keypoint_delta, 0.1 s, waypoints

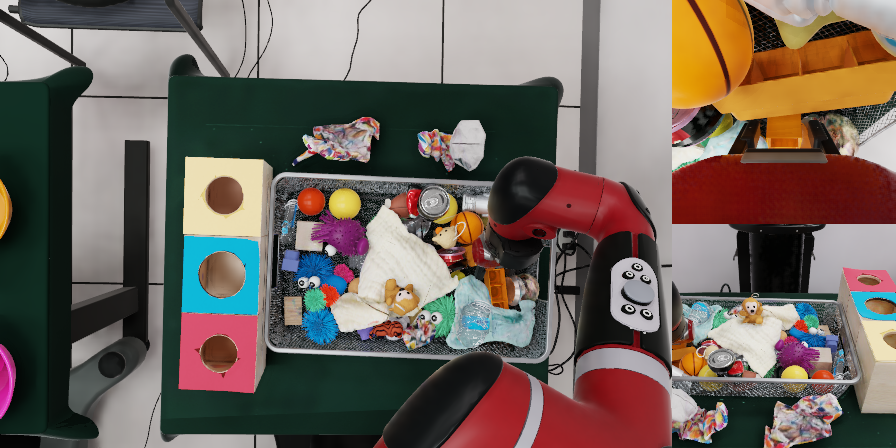R 312 995 -104, 6 82 -57, 99 0 11, 45. Camera 1031, 1 100 -1, 100 -1 0

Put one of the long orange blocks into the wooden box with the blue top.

R502505495496500498505501499
